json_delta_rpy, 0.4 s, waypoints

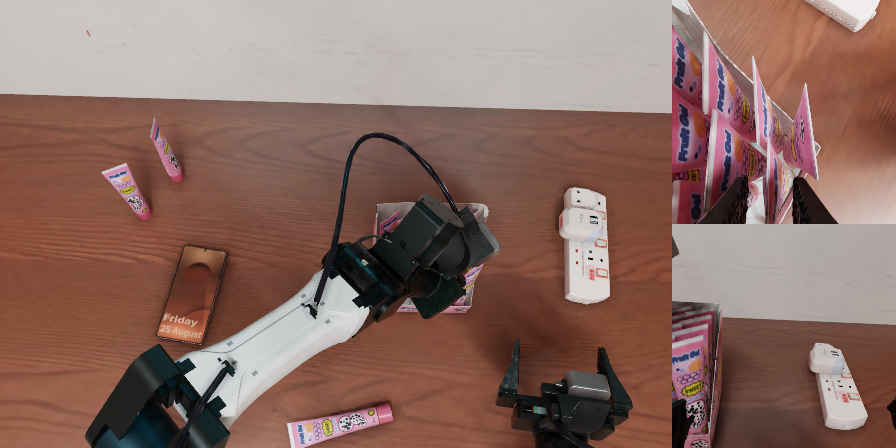R 242 -268 196, 99 -12 -6, -11 -98 15, 96. L 369 -149 148, 34 -56 -76, -86 -51 -1, 19. Camera 75 -4 878, 44 2 -90, 4 -100 0

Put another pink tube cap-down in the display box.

{"right": {"position": {"x": 0.0, "y": 0.3, "z": 0.0}, "rotation": {"roll": 0.0, "pitch": -0.1, "yaw": 0.1}}, "left": {"position": {"x": -8.2, "y": 14.0, "z": 25.9}, "rotation": {"roll": 0.2, "pitch": 0.1, "yaw": 0.1}, "grip": 0.21}}
